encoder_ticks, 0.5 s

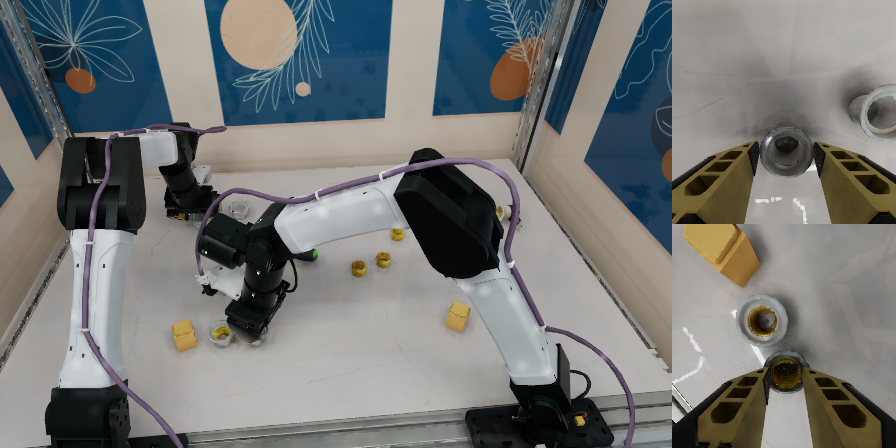R joints 64 124 93 -43 1 1, 208 118 40, 12 24 -96, 89 -45 0, 31. L joints -5 138 113 -46 0 1, 538 259 25, 33 -3 -95, -9 -100 0, 56. Camera -297 19 676, 77 -7 -64, -9 -100 0
2779,3453,3104,1553,2055,2062,31,1994,3614,3328,1527,2052,2063,56

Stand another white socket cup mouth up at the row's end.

2778,3414,3115,1539,2056,2067,36,1995,3571,3319,1530,2054,2067,43
